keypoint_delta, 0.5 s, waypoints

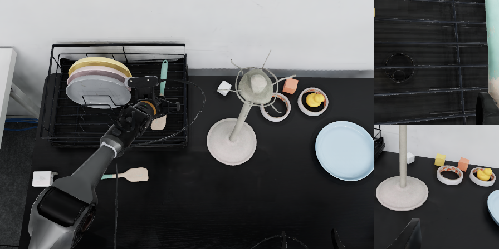R 263 814 16, -2 30 95, 99 -12 6, 100. L -79 944 388, 22 82 54, 97 -21 -6, 12. Camera 1052, 0 95 32, 100 0 0

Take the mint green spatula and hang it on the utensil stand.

R498492501495501496496510499 L483409438522453536553463527
